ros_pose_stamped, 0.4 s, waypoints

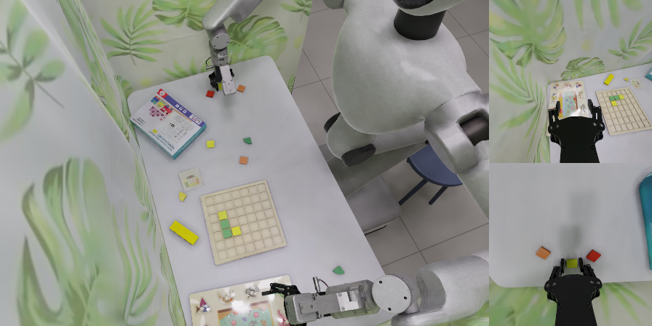R 297 -397 15, -1 0 -100, 100 -1 -1, 36. L 428 378 242, 78 -14 -60, -17 -99 1, 71. Camera 482 351 985, -14 -39 -91, -94 34 0
right_pose: {position: {x: 0.2973, y: -0.3969, z: 0.0149}, orientation: {x: -0.711, y: -0.704, z: 0.001, w: 0.003}}
right_gripper: {position: 0.0362}
left_pose: {position: {x: 0.4283, y: 0.3780, z: 0.2423}, orientation: {x: 0.892, y: -0.075, z: 0.443, w: 0.043}}
left_gripper: {position: 0.0706}

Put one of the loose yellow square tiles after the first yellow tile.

right_pose: {position: {x: 0.2973, y: -0.3969, z: 0.0129}, orientation: {x: -0.714, y: -0.701, z: 0.002, w: 0.003}}
right_gripper: {position: 0.0347}
left_pose: {position: {x: 0.4281, y: 0.3779, z: 0.2420}, orientation: {x: 0.892, y: -0.075, z: 0.443, w: 0.043}}
